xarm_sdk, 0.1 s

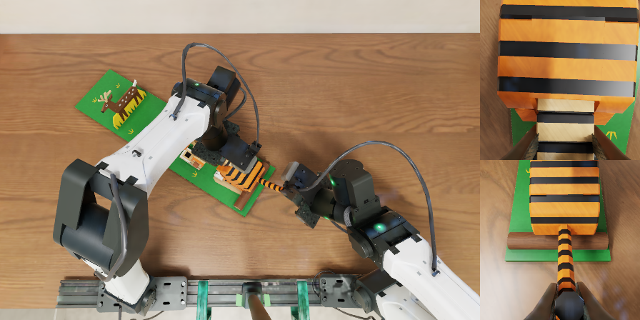R 219 -76 122, 41 61 -67, 84 -54 1, 13. L 311 67 105, -6 -16 -98, -85 52 -4, 31. Camera 65 33 784, 33 -1 -95, -1 -100 0
right.set_servo_cartesian([218.7, -76.0, 122.5, 178.8, -47.5, 58.0])
right.set_gripper_position(122)
left.set_servo_cartesian([311.2, 67.3, 105.3, -177.9, -9.8, -121.6])
left.set_gripper_position(287)

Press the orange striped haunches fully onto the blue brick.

right.set_servo_cartesian([208.7, -86.2, 81.4, 179.8, -47.7, 57.3])
right.set_gripper_position(74)
left.set_servo_cartesian([287.8, 52.9, 91.3, -181.2, -14.1, -121.5])
left.set_gripper_position(0)
